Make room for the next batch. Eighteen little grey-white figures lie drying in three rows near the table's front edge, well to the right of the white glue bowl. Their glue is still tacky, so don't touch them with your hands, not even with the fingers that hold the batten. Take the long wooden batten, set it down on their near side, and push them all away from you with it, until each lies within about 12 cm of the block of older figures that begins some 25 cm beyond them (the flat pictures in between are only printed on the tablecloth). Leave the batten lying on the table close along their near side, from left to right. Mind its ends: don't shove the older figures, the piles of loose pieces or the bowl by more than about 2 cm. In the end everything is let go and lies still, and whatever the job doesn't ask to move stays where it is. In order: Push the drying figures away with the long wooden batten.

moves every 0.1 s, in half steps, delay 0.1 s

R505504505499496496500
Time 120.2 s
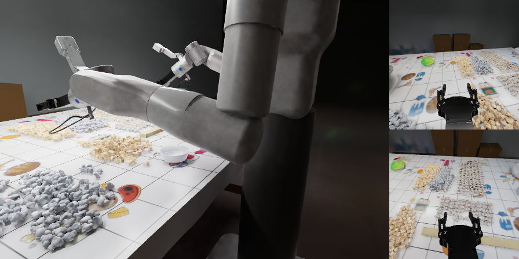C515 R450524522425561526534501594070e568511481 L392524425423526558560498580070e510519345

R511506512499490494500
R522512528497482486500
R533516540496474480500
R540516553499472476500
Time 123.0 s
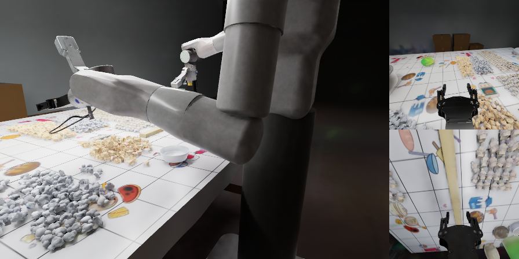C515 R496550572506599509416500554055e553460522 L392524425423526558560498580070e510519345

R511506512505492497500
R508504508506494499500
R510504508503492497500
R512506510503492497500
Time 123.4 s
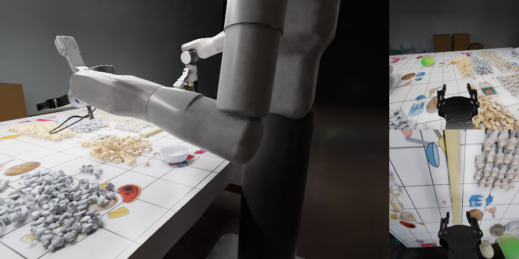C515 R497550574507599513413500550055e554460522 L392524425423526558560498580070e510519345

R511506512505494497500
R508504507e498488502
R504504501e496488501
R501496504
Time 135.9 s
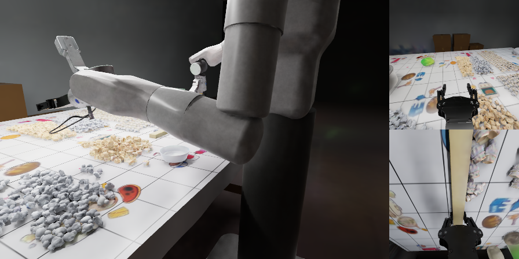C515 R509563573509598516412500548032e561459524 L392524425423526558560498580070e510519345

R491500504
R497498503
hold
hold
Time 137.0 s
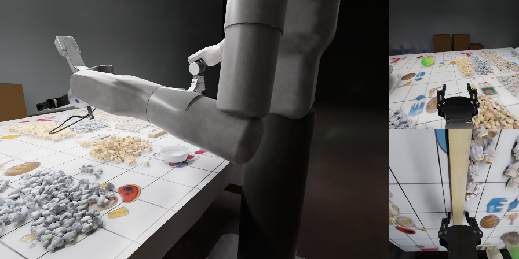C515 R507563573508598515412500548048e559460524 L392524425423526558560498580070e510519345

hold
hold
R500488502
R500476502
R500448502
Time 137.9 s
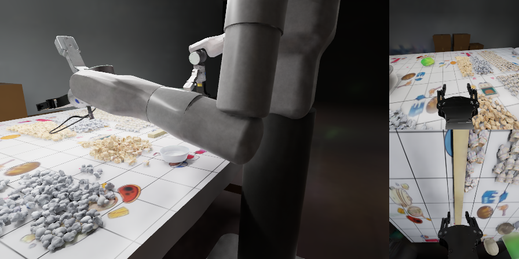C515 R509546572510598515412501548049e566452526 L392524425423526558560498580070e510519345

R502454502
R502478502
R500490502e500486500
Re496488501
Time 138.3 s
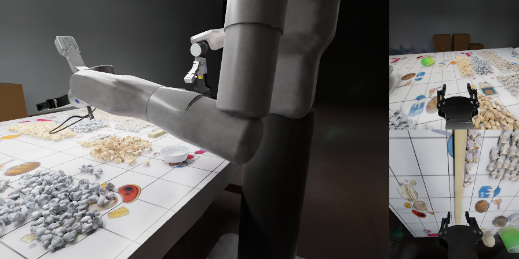C515 R510541572509599515413500548049e570448527 L392524425423526558560498580070e510519345

R498496502
R496498499
hold
hold
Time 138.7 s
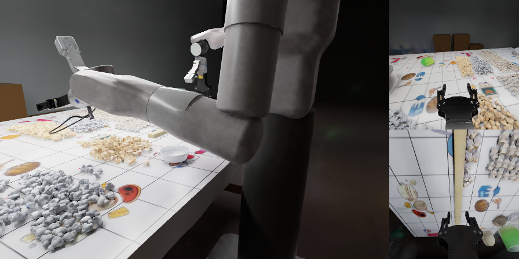C515 R510540572508598515413500548049e570447527 L392524425423526558560498580070e510519345

hold
hold
hold
hold
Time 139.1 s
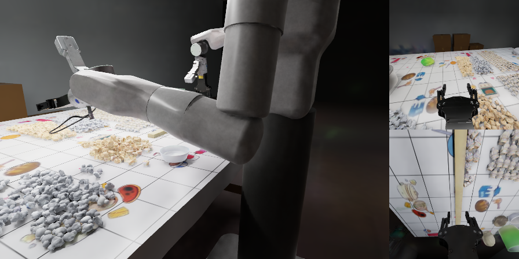C515 R510540572509598515413500548049e570447527 L392524425423526558560498580070e510519345

hold
hold
hold
hold
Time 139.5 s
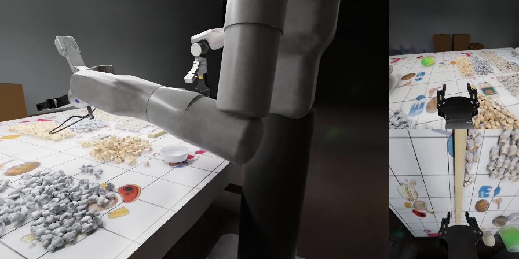C515 R510540572509598515413500548049e570447527 L392524425423526558560498580070e510519345

hold
hold
hold
hold
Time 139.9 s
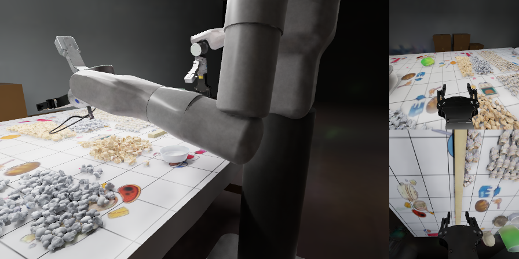C515 R510540572509598515413500548049e570447527 L392524425423526558560498580070e510519345

done
